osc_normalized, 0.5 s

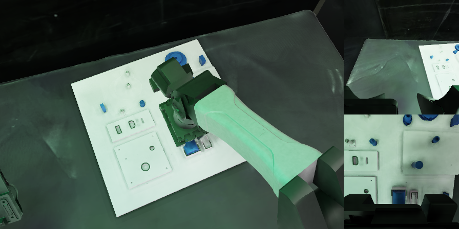R 393 -128 53, 23 -1 -97, 10 -99 4, 37. L 340 254 222, 76 1 -66, 1 -100 0, 73. Camera 157 -8 767, 40 -13 -91, -31 -95 0

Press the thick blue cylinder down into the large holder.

[0.002, 0.001, 0.040, 0.008, -0.025, 0.000, 0.96, 0.000, 0.000, 0.000, 0.000, 0.000, 0.000, -0.98]
